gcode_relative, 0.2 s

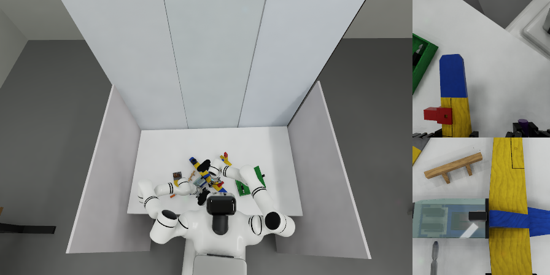R 308 13 69, 0 -1 -100, 65 -76 1, 48. L 232 78 62, 6 -31 -95, -67 69 -27, 13. Camera -90 41 1522, 46 2 -89, 0 -100 -2

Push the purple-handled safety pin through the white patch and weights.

T1 G91 G1 X0.0 Y0.0 Z0.0 A0.0 B0.0 C0.0 S3.8
T2 G91 G1 X1.5 Y1.6 Z-0.3 A0.0 B0.0 C0.0 S6.8
